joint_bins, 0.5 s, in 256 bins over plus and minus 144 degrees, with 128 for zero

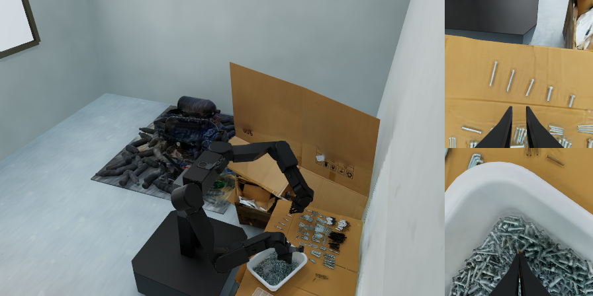R joints -37 11 45 -82 -26 -31 80, 527 -70 47, 40 8 -91, 18 -98 0, 1. L joints 89 -32 -118 73 -57 -39 81, 449 243 106, -47 -4 -88, -9 100 0, 15. Camera 663 -1256 1546, -34 76 -56, 91 41 0

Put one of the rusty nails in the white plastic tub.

127 128 128 128 128 128 128 98 128 128 128 128 128 128 128 41
